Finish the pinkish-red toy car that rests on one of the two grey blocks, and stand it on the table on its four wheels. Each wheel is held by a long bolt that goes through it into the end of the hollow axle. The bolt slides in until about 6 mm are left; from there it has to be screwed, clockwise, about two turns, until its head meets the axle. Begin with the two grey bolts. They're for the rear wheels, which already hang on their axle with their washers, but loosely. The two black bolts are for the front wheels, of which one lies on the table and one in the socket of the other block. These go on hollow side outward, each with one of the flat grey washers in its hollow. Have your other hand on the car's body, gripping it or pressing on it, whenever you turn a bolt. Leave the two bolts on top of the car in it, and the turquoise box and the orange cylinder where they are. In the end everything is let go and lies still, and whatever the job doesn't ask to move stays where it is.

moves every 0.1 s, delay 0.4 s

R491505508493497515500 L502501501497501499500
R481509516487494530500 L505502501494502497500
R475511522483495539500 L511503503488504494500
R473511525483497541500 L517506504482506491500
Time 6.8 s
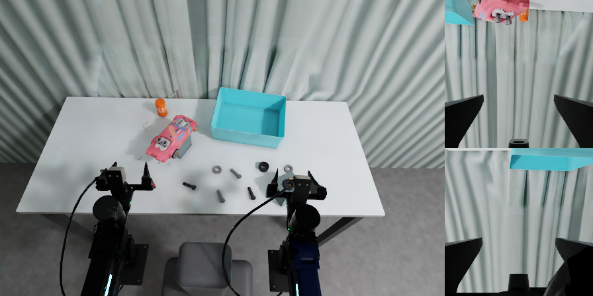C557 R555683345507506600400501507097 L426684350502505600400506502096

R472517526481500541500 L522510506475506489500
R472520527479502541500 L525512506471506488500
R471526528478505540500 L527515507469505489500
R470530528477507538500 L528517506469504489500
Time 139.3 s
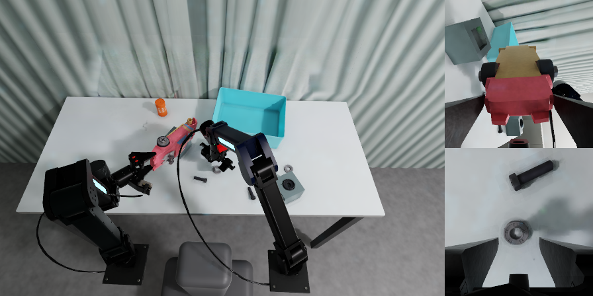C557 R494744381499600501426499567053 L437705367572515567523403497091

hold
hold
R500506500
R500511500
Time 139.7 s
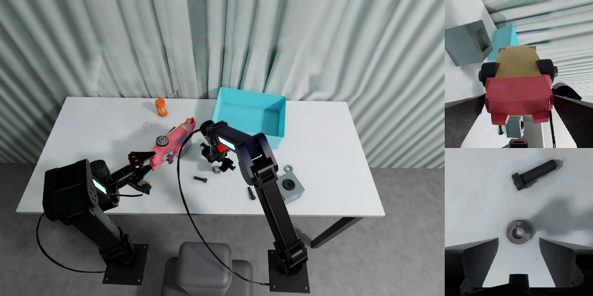C557 R494744381500600500426500568053 L437705368571516568524403498091

R499513501
R499513501
R500509500
R500508500
R499510500
R499511500
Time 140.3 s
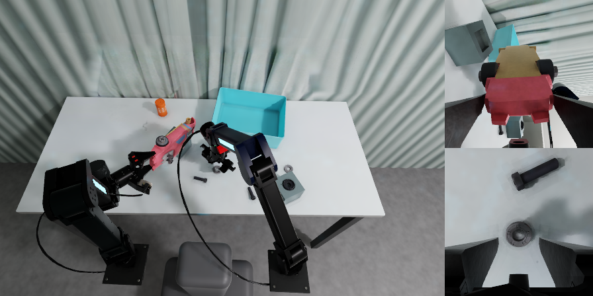C557 R494747381500600500426500568053 L437705368571516568524403498091

R500512500
R500508500
R500505500
R500504500
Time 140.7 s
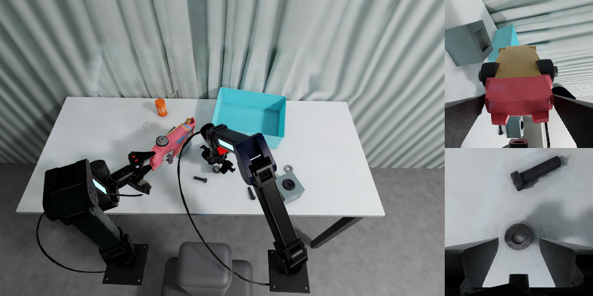C557 R494749381499600500426499568053 L436705368571516568524403498091

R500504500
R500503500
R500502500
hold
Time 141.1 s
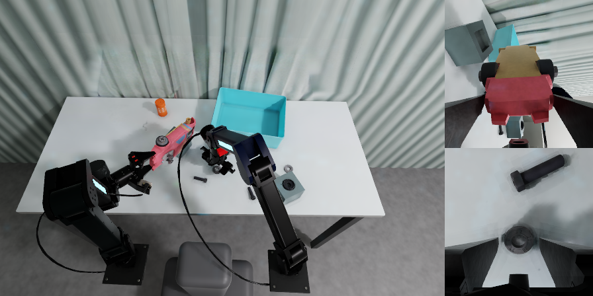C557 R494750381500600500426500568053 L436705368571516568524403498091

hold
hold
hold
R500500500499499500460
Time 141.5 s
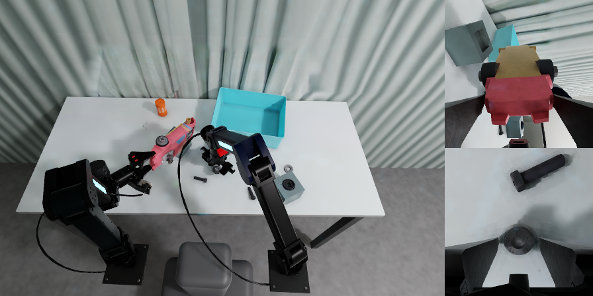C557 R494751381500600500426500568053 L436705368571516568524403498091

R500500500499499500460
R500500499499500500460
R501500499499500500464
R500500499500500500464
R500500499500500500464
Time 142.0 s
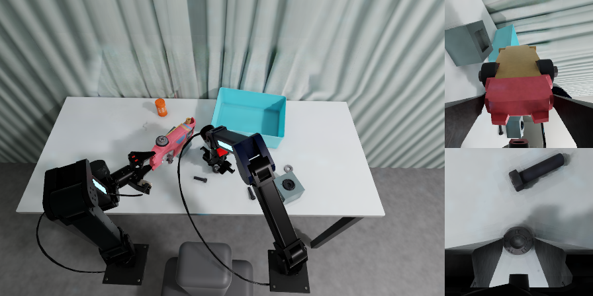C557 R494751381500600500426500568039 L436705368571516568524403498091

R506489501500501500490
R513477503500502500490
R525475507500505500490
R532479509501507501490
R528489506500505500490
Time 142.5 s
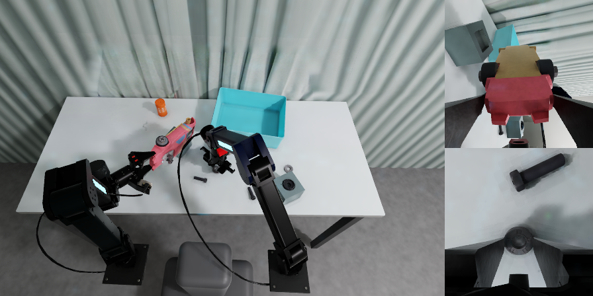C557 R494751381500600500426500568037 L436705368571516568524403498091

R528492505500505500490
R531493506501506500490
R536493507501507500490
R538493507501507501490
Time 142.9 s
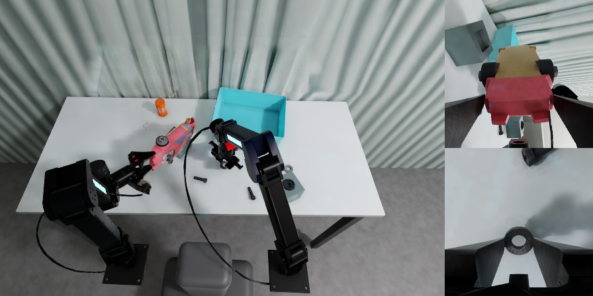C557 R504744383500600499431500573037 L436705368571516568524403498091

R537493505501507501490
R536493504502507501490
R536494503502507500490
R533495501502506500490
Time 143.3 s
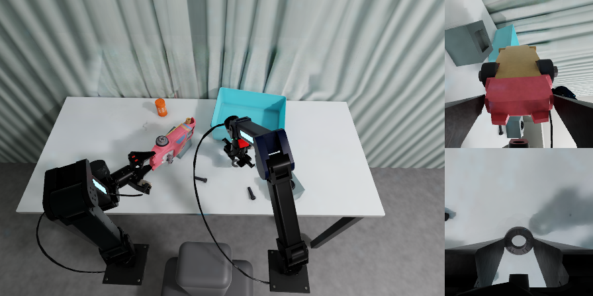C557 R516742385500600498437502578037 L436705368571516568524403498091

R528495501502505500490
R522495502502504500490
R517497502502503500490
R514499501501503500490
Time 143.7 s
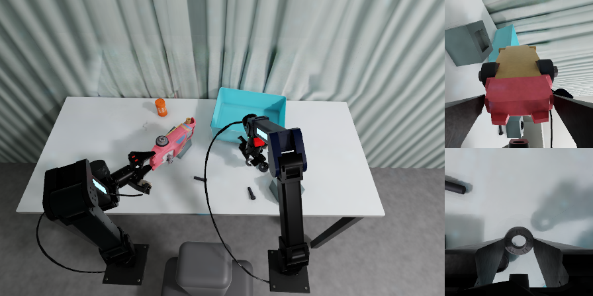C557 R531741385500600498445502584037 L436705368571516568524403498091

R511500501
R509499501502502500490
R508499501
R508498502502502500490
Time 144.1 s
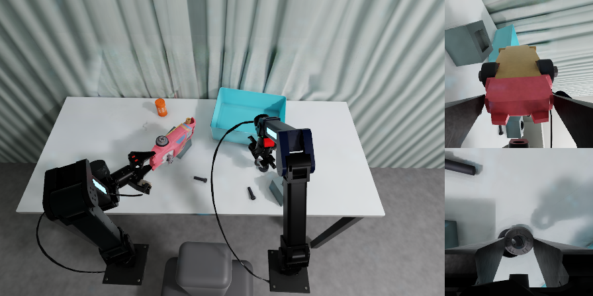C557 R540741384500600498451501587037 L436705368571516568524403498091

R508499503
R507499502
R505498502
R502497503
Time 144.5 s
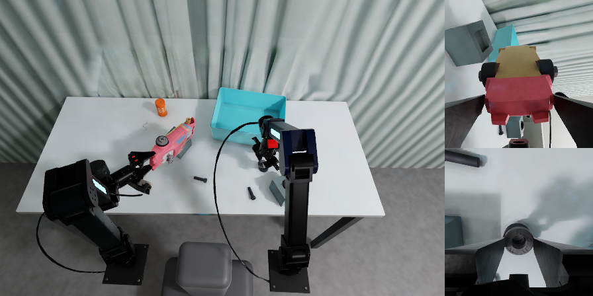C557 R543742384500600498452501588037 L436705368571516568524403498091

R500497503
R500497503
R500497503
R500497503
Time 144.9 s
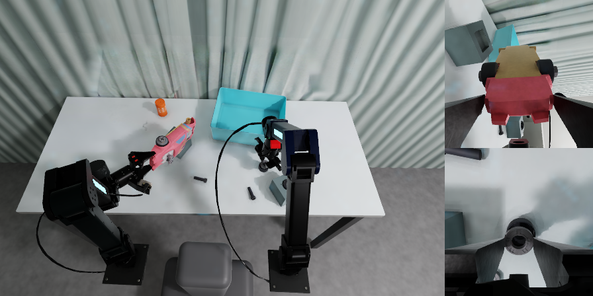C557 R545742383500600498453501588037 L436705368571516568524403498091

R500498502
hold
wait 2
R500502501500501500490
R500505501
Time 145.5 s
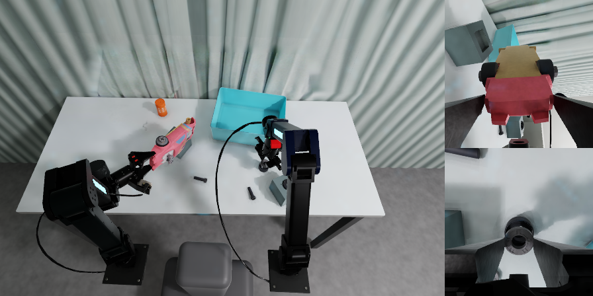C557 R545741384500600500453500588037 L436705368571516568524403498091

R500508501
R500510500
R500509499
R500509499
R500507499
R500505499
R500503499
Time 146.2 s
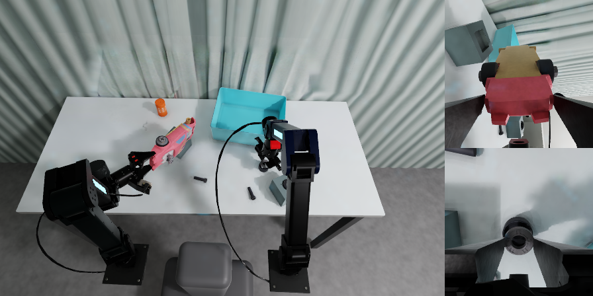C557 R545743385500600500453500588037 L436705368571516568524403498091

R500502499
R500503499
R500503499
hold
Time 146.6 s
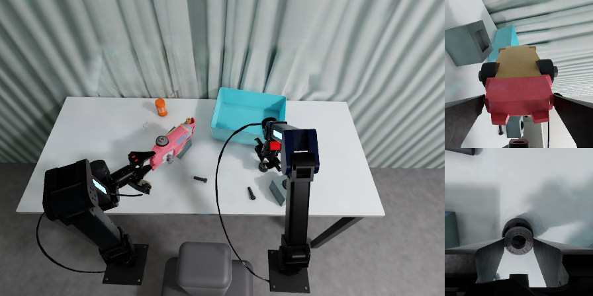C557 R545745385500600500453500588037 L436705368571516568524403498091

hold
R500500500500501500518
R500500500500501500518
R500500500500500500516
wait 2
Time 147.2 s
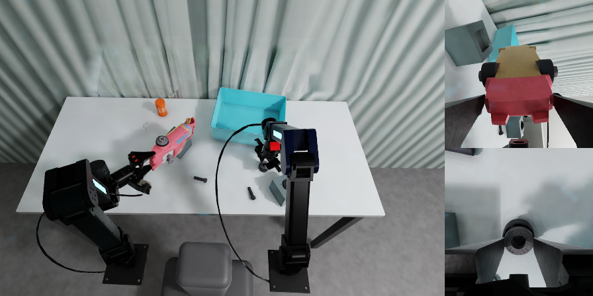C557 R545745384500600500454500589037 L436705368571516568524403498091

hold
hold
R500503500
R500506500
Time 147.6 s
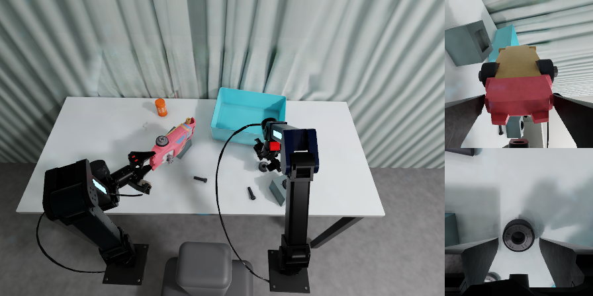C557 R545745384500600500454500589054 L436705368571516568524403498091

R500505500
R500505499
R500506499
R500506499
R499503499
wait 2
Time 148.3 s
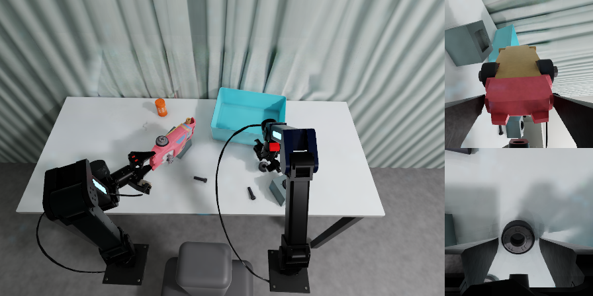C557 R545747385500600500454500589054 L436705368571516568524403498091

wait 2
R500500500500500500460
R500500500500500500460
R500500500500500500460
R500500500500500500460
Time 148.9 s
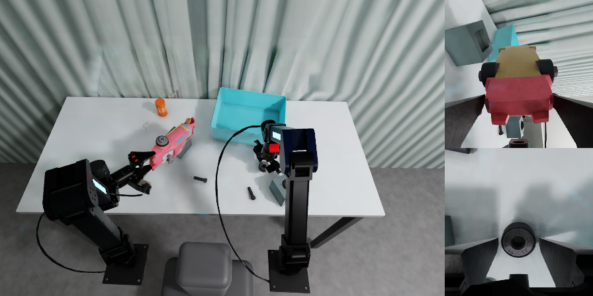C557 R545748384500600500454500589054 L436705368571516568524403498091

R500500500500500500460
R500490500 L504501497500501500490
R500480500 L509502494500503500490
R494469503501496501490 L519510489500507500490
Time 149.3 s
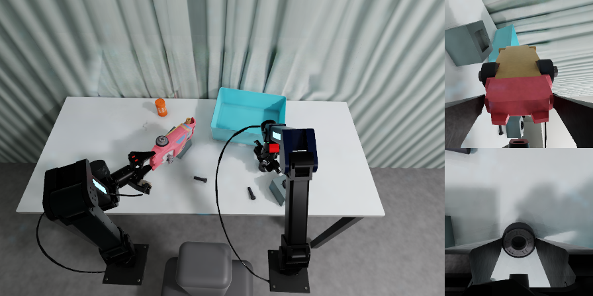C557 R545748384500600500454500589044 L436705368571516568524403498091

R488465505502493502490 L526517485500510500490
R477463506502487503490 L533523480501513500490
R469462506502482504490 L537524478502514500490
R461461507503476505490 L535521479503514500490
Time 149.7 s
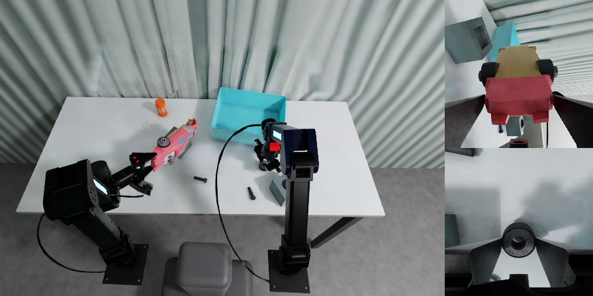C557 R545744384500600500454500589044 L439706367573516567523403498091

R456461507503473506490 L530517482503512500490
R453461504504471506490 L520511488503508500490
R452461500504471506490 L513507491502505500490
R453460496504471505490 L506503495
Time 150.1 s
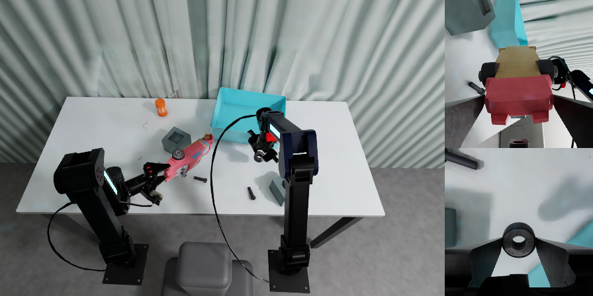C557 R536731388496600503439495579044 L451716360582517555523403497091

R454459494505471506490 L503501497
R458465492505473505490 L501500498
R461471491504476505490 L500500498
R470486493503482504490 L500501497
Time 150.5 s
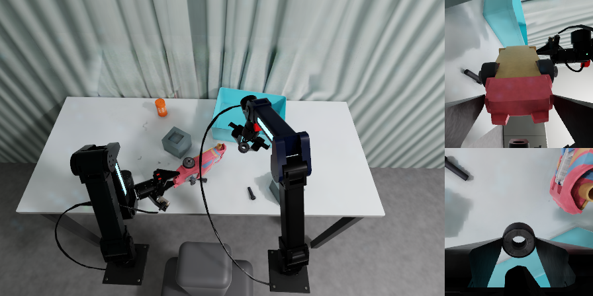C557 R519717390488599506416486552044 L458720357587516548522403492091

R477498495502487503490 L500501498
R489503498501493502490
R494501501501497502490
R498500502
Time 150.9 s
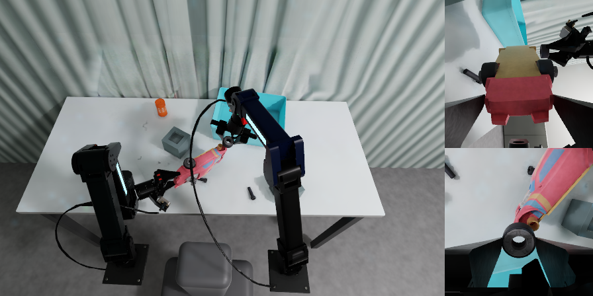C557 R502705387479598506404478520044 L458720357587516547522403491091

R499499502
hold
hold
hold
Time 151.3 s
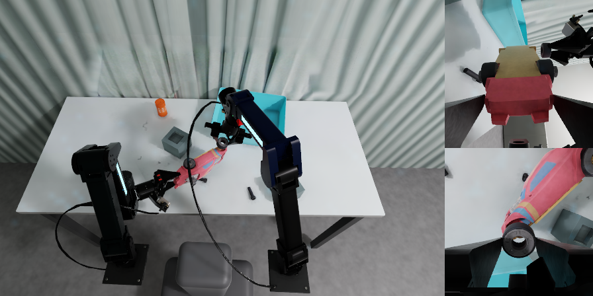C557 R499705386478597505404478514044 L458720356587516547522403492091

hold
hold
hold
hold
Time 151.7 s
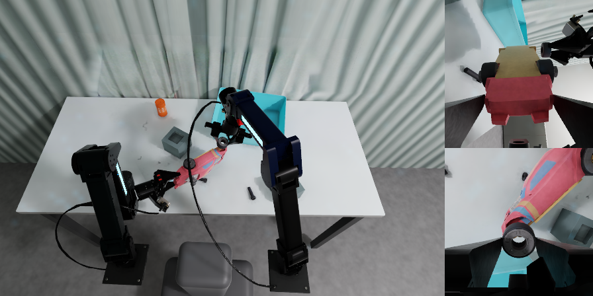C557 R500705386478597505404477514044 L458720356587516547522403492091

R499503501
R498505502499500499490
R497507501
R497507499
R498507499
R499506500
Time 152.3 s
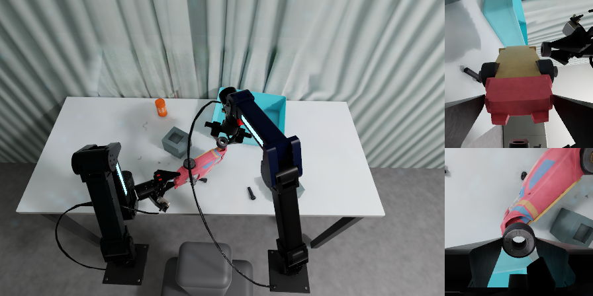C557 R499706387477597506404476514044 L458720356587516547522403492091

R499504500
R499502499
hold
hold
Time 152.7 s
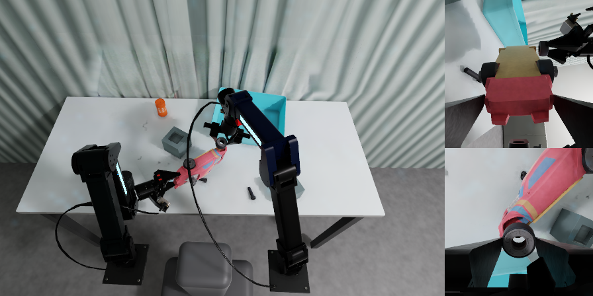C557 R498708387477597505404477513044 L458720356587516547522403492091

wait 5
R501502500499500499490
R501505499
R500506499
R499506500
R498506501
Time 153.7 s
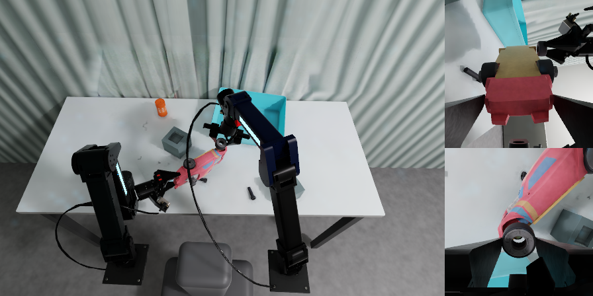C557 R498708387478597505404477514044 L458720356587516547522403492091

R498507501
R499505500
R499502500
hold
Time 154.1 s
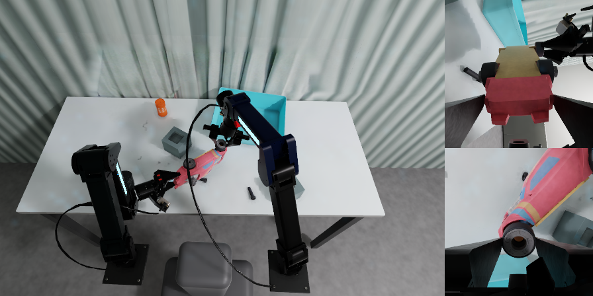C557 R498711387478598504403478514044 L458720356587516547522403492091

hold
hold
R500498500500500500514
R500497500500500500510
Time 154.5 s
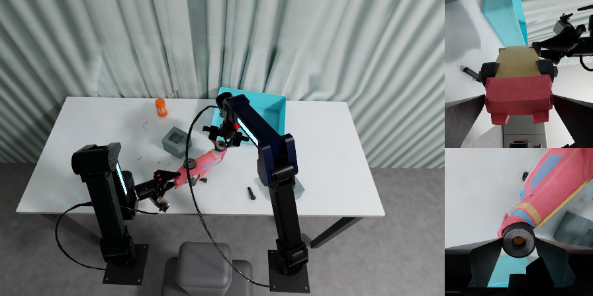C557 R498712387479598504403478514044 L458720356587516547522403492091

R502492499499501500509
R503488498
R505489494498509502500
R507491490497516504500
R506497484495528508500 L497499502
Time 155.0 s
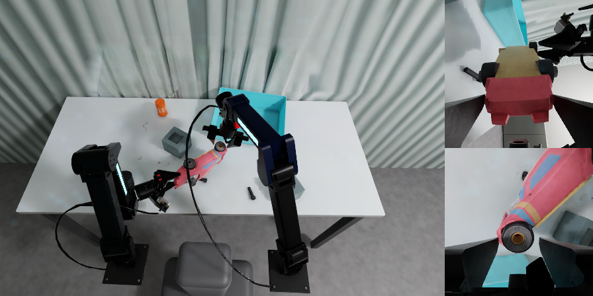C557 R498712387479598504403478514053 L458720356587516547522403492091

R505504480494536511500 L495499504500498500490
R503514475492544513500 L488497508500495500490
R501519475491548514500 L481496512500492500490
R493526478489549515500 L477495515500491500490
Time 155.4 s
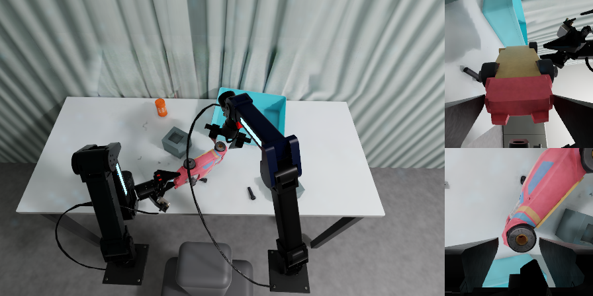C557 R500709384477597503407477527053 L458720356587516547522403492091

R486531483488549516500 L477496515500491500490
R475538487485549517500 L484497511499494500490
R469541489484548518500 L489498507499496500490
R465543487481549520500 L495499503
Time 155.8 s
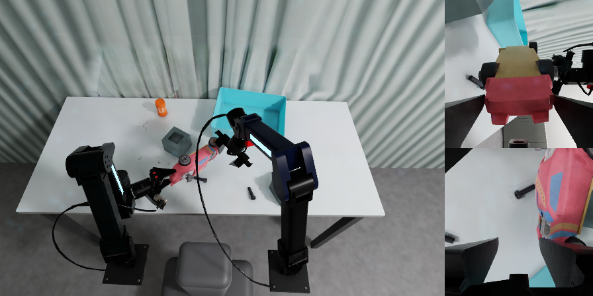C557 R501716372467594507437473573053 L452719360583516553523403493091

R465544483478550521500
R477525491486533515500
R490506500494515507500
R498495506500505503500
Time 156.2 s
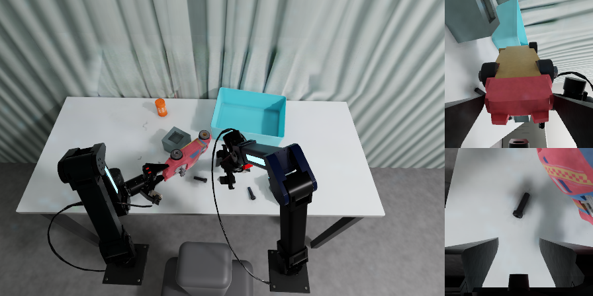C557 R493732364456589512494484599053 L447718363579516559523403495091

R500498501
hold
hold
hold
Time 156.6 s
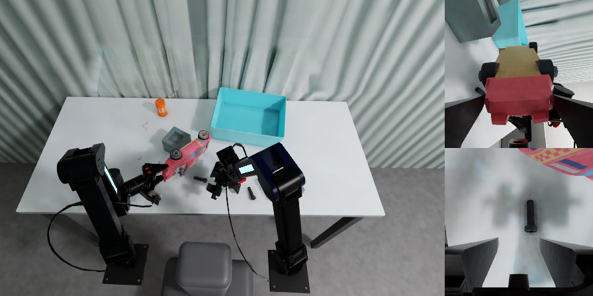C557 R485741361448584516530500595053 L446718363579516559523403496091

hold
hold
hold
R495505508500500500485
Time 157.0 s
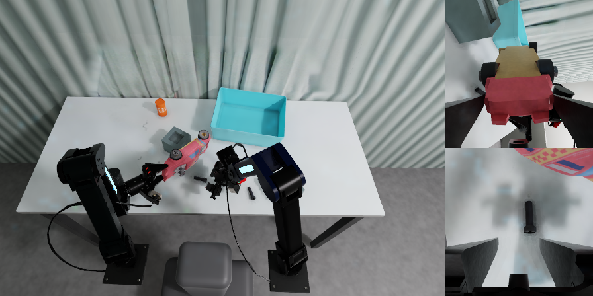C557 R485741361448584516531501595053 L446718363579516559523403496091

R490509514500499500485
R489511516500499500491
R493507507
R496509502
R497512501
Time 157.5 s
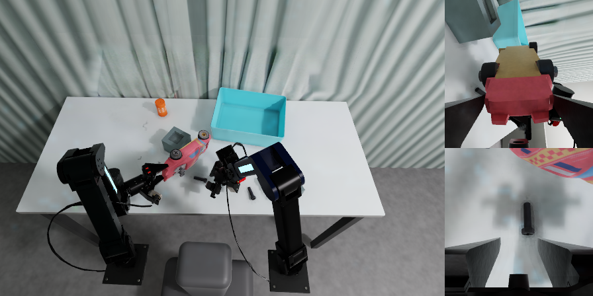C557 R484741363448584517531500595044 L446718363579516559523403496091

R497513502
R496509502
R497508502
R498509500
